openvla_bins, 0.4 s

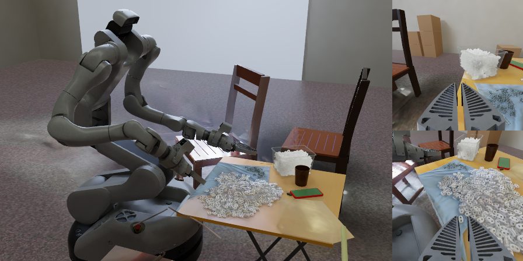R 20 211 1722, 59 53 61, 56 28 -78, 20. L 288 107 2049, 94 34 0, -12 34 -93, 11. Base. Camera 854, 0 -94 -34

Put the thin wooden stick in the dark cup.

128 128 128 128 128 128 43 128 128 128 128 128 128 24 136 128 128
